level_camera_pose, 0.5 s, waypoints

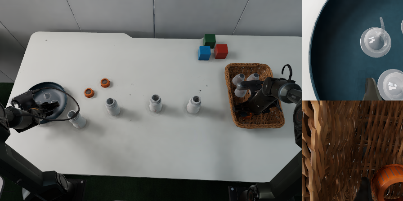R 379 822 314, 0 100 0, 99 0 10, 56. L -474 825 330, -27 83 48, 88 0 48, 44. Camera 858, -2 91 41, 100 2 0
R595706328500600500599500510056 L382706333473583548588500548044

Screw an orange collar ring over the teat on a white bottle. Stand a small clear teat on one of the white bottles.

R594706327500600499599500511056 L381707334473583549587500549044
